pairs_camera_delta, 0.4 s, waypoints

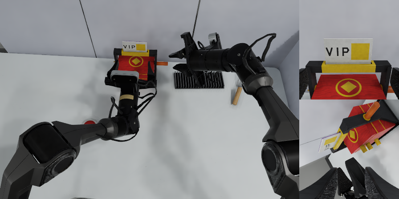R 80 -120 752, -64 -11 76, 35 84 42, 33. L -55 -116 808, 7 -86 51, 100 6 -3, 99. Camera 827, 0 -50 -87

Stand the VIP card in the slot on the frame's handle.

R: position x=+0 y=+0 z=+0 grip=+1 | L: position x=-2 y=+0 z=-6 rotation rx=+0.3 ry=+0.8 rz=-1.1 grip=+1
